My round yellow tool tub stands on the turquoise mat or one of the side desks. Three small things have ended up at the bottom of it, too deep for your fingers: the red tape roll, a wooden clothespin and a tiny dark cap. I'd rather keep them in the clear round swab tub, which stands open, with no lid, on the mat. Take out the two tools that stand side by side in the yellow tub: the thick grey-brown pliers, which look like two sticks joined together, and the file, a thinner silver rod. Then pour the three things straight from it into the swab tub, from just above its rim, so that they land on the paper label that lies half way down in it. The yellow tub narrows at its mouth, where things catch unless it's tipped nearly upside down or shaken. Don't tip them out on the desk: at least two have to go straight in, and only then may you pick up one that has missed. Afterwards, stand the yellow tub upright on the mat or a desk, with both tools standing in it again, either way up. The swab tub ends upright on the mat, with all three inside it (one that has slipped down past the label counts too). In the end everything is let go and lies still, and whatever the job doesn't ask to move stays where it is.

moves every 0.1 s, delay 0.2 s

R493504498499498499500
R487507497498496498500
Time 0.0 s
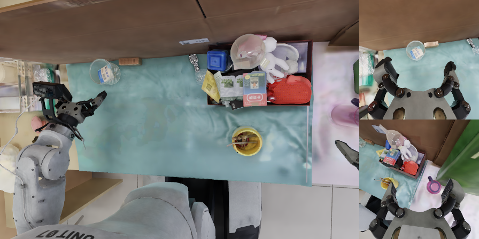C605 R559632241466560572592503540120e540596128 L385659262507562578600500491121e379607134

R470516492495490496500e505488492
R458524488493486494500e508483491
R447530484492482493500
R444532483492480492500
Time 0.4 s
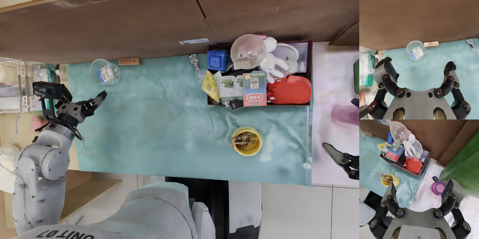C605 R551637239464565566588500548120e541594127 L385659262507562578600500491121e379607134

R443532482493478492500e513490501
R443531482493477493500e523487504
R442531478492475493500
R442529479492475493500
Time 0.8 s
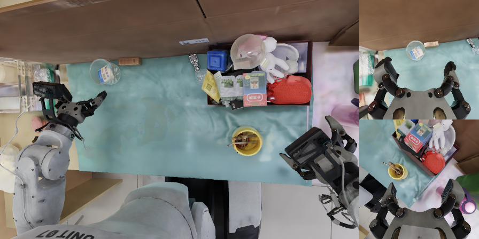C605 R531650232457577547570496571120e544591126 L385659262507562578600500491121e379607134

R450525484493479494500e535497526
R459522488495482495500e539495532
R475518490497487497500
R487514495498494499500
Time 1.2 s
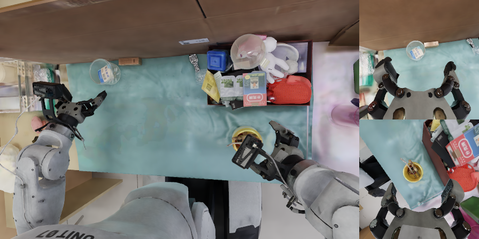C605 R511662224454585525545499589120e554590133 L385659262507562578600500491121e379607134

R495507499e512496510
R498502501e511494508
hold
hold
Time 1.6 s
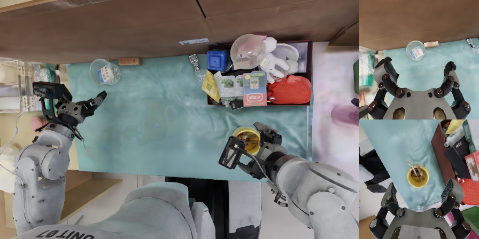C605 R506666222454587519538500593120e560590140 L385659262507562578600500491121e379607134

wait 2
R499510498
R498520497
R498529497500502500500e505502509
R499534499e507503512
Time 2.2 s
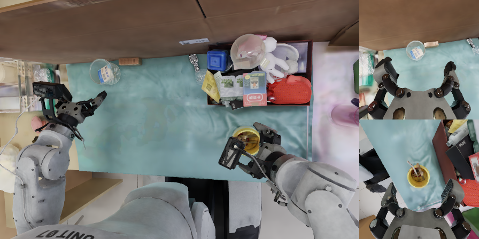C605 R506669222454587519537500593120e561589141 L385659262507562578600500491121e379607134

R500529497
R500521500
R499513502500501500460
R500509501500501500460
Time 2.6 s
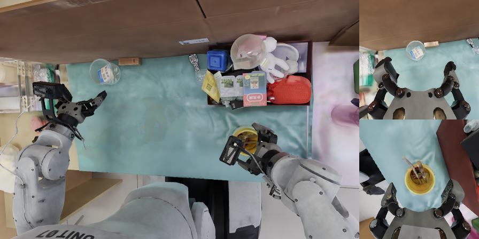C605 R505681221454587519538500592120e562591144 L385659262507562578600500491121e379607134

R499504501501500500460e505498506
R500501502501500500460e506497505
R500501501500500500460
R500501501500500500460
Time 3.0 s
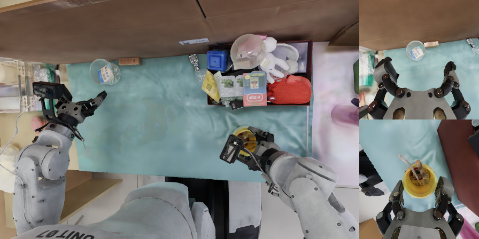C605 R505684221454587520539500592085e562592145 L385659262507562578600500491121e379607134

R500501501500500500460
hold
hold
R499492501
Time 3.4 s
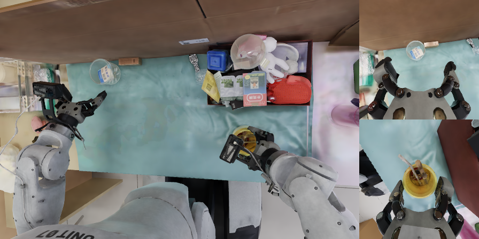C605 R505684221454587520539500592085e563592146 L385659262507562578600500491121e379607134

R498483501
R483474504501496500490
R469471507501493500490
R447481512501489502490
R434492516502486502490e484540536
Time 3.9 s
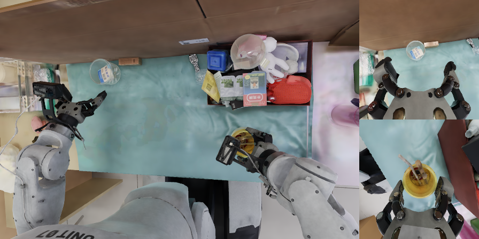C605 R502678220455588517536501593085e563592147 L385659262507562578600500491121e379607134

R427500519502485502490e473547544
R427503522502484502490
R428500528502483502490 L505504495502502499500
R429496533502482502490 L509508490505504498500
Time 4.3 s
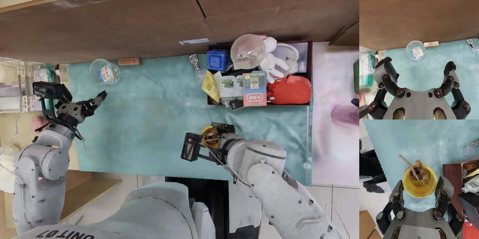C605 R478677224453588507517501598085e555606160 L385659262507562578600500491121e379606134

R434491542502482502490e459523574 L520521476509509497500
R438489548502482502490e461511582 L530529467513513495500
R448492551503483501490 L539539460513515494500
R453496549502484501490 L543540461514516494500
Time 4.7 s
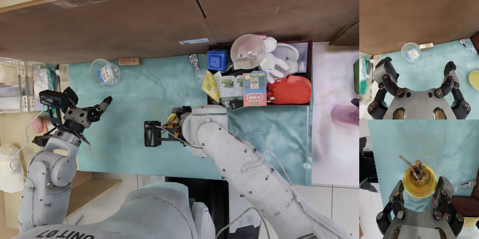C605 R451678235451587494492502600085e537619182 L391662258517550585598499481121e378604131

R464503537501488501490e468488554 L548540465515516494500
R473507529501492501490e483483548 L550539469516515494500
R487512518501495499490 L546533479513512494500
R493511511 L541529487510509495500
